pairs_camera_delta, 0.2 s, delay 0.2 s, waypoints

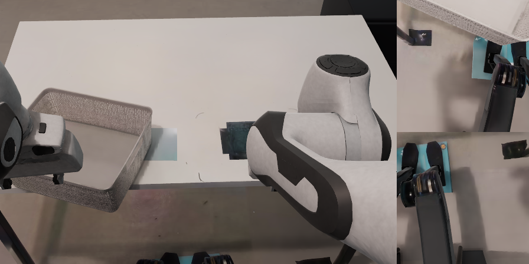R 187 100 782, -3 68 73, 100 5 -1, 78. L -301 88 771, 0 63 77, 99 -9 7, 78. Camera 948, 0 -67 -74

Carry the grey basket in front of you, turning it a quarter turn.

R: position x=-117 y=-59 z=+89 rotation rx=+0.6 ry=+1.9 rz=+4.5 | L: position x=-37 y=-16 z=+66 rotation rx=+1.7 ry=-14.4 rz=-18.0
